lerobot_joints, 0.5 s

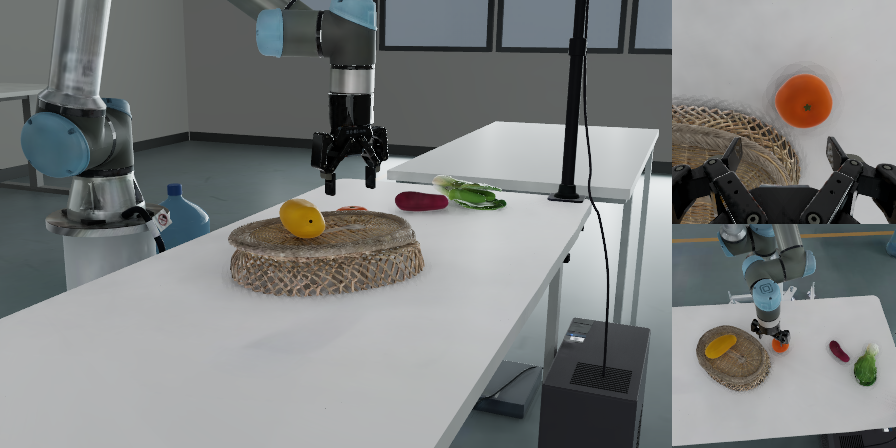R joints 132 -102 -112 -56 90 -138, 467 247 90, 0 0 -100, -1 100 0, 87. Camera 1489 -601 363, -76 61 -24, 62 78 0
{"j1.pos": 132.5, "j2.pos": -102.4, "j3.pos": -112.3, "j4.pos": -55.8, "j5.pos": 89.9, "j6.pos": -137.9, "grip.pos": 100}

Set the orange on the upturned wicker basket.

{"j1.pos": 136.8, "j2.pos": -103.0, "j3.pos": -115.7, "j4.pos": -51.8, "j5.pos": 89.9, "j6.pos": -138.7, "grip.pos": 100}
